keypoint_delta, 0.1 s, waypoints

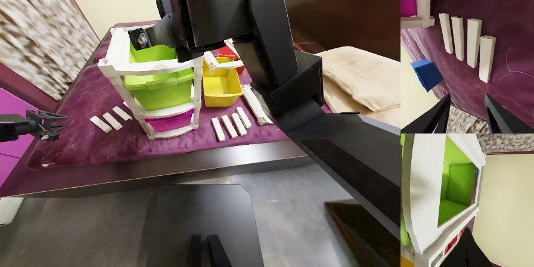R -74 121 354, -52 39 76, -21 -92 33, 0. L -618 416 303, 21 69 69, -44 70 -56, 44. Base. Camera 590, 0 87 50, 100 0 0

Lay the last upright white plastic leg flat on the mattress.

R501499500 L500497500
